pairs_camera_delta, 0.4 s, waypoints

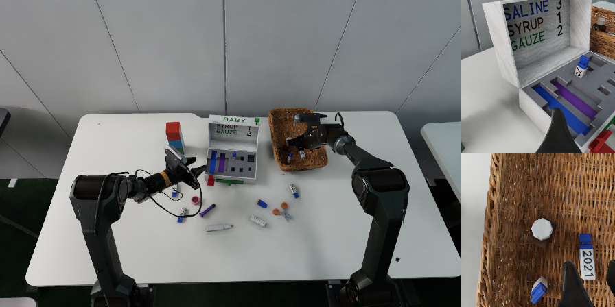R 270 -36 1061, -12 11 99, 99 -6 13, 29. L -114 37 987, 69 -32 65, 68 57 -45, 45. Camera 963, 1 -55 -84

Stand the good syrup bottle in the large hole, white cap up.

R: position x=-97 y=+22 z=-53 rotation rx=-17.0 ry=-10.8 rz=+22.6 grip=+6 | L: position x=-62 y=+15 z=+11 rotation rx=-1.9 ry=-16.3 rz=-24.2 grip=+1
